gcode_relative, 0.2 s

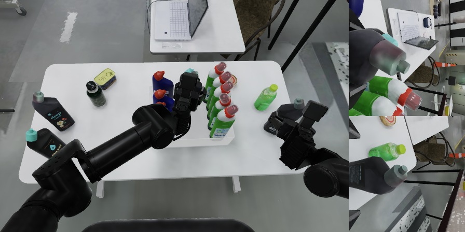R 484 -443 188, 74 -39 -54, -47 -88 0, 104. L 630 -102 184, 86 -29 -42, -31 -95 1, 78. Camera 146 -7 851, 47 -3 -88, -2 -100 2

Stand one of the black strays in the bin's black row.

T1 G91 G1 X0.0 Y0.0 Z0.0 A0.0 B0.0 C0.0 S104.4
T2 G91 G1 X3.2 Y0.7 Z-8.5 A0.0 B0.0 C0.0 S36.9
